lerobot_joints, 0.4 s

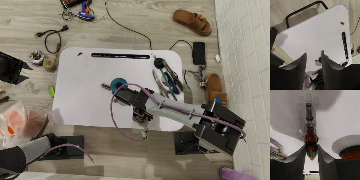R joints 60 103 59 -49 -1 -113, 177 -62 21, -2 -2 -100, 12 99 -2, 24. L joints 17 82 85 -76 2 -48, 269 358 226, 28 5 -96, 87 -44 24, 30. Camera 54 -8 874, 21 -2 -98, -4 -100 2
{"right_j1.pos": 60.4, "right_j2.pos": 102.6, "right_j3.pos": 59.3, "right_j4.pos": -48.5, "right_j5.pos": -0.6, "right_j6.pos": -112.7, "right_grip.pos": 27, "left_j1.pos": 16.5, "left_j2.pos": 82.0, "left_j3.pos": 84.8, "left_j4.pos": -76.2, "left_j5.pos": 1.9, "left_j6.pos": -48.0, "left_grip.pos": 35}

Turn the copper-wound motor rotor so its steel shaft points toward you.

{"right_j1.pos": 60.6, "right_j2.pos": 102.5, "right_j3.pos": 59.3, "right_j4.pos": -48.3, "right_j5.pos": 0.1, "right_j6.pos": -112.8, "right_grip.pos": 0, "left_j1.pos": 16.5, "left_j2.pos": 82.0, "left_j3.pos": 84.8, "left_j4.pos": -76.2, "left_j5.pos": 1.9, "left_j6.pos": -48.0, "left_grip.pos": 36}
